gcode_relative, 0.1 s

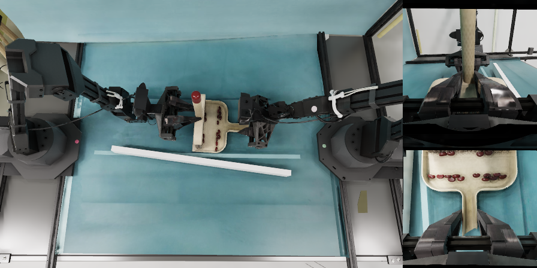R 64 -129 19, 3 52 -85, 100 -7 0, 25. L 72 9 116, -8 -97 22, -100 8 -1, 18. Camera -162 14 795, 25 -2 -97, 1 -100 3

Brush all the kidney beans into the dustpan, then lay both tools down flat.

T1 G91 G1 X0.0 Y0.0 Z0.0 A0.0 B0.0 C0.0 S0.0
T2 G91 G1 X-1.2 Y-9.6 Z0.1 A0.6 B0.0 C-0.1 S0.0
